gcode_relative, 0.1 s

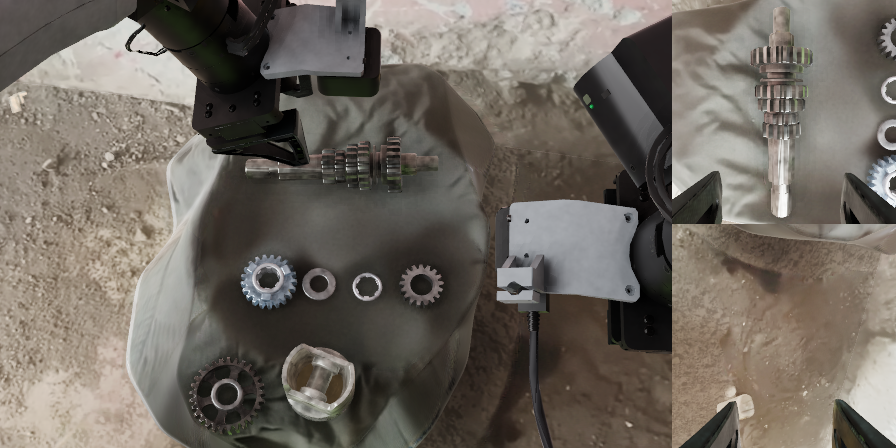R 224 -192 149, 19 -1 -98, 98 0 19, 45. L 367 40 98, -1 -42 -91, -100 -1 2, 59. Camera 25 -15 702, 39 3 -92, 4 -100 -2

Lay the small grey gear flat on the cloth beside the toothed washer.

T1 G91 G1 X0.0 Y0.0 Z0.0 A0.0 B0.0 C0.0 S44.5
T2 G91 G1 X0.0 Y0.0 Z0.0 A0.0 B0.0 C0.0 S59.7
